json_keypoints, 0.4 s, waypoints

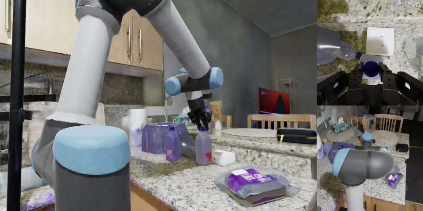R 586 210 182, 34 -1 -94, -1 -100 0, 28. Camera -87 -286 271, 62 78 3, 78 -62 -3
{"arm": {"points": [544.6, 211.2, 294.8, 585.9, 234.7, 182.0, 585.6, 186.3, 182.2]}}

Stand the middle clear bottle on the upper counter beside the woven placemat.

{"arm": {"points": [538.2, 211.6, 417.3, 579.8, 221.1, 304.7, 579.7, 200.7, 304.8]}}
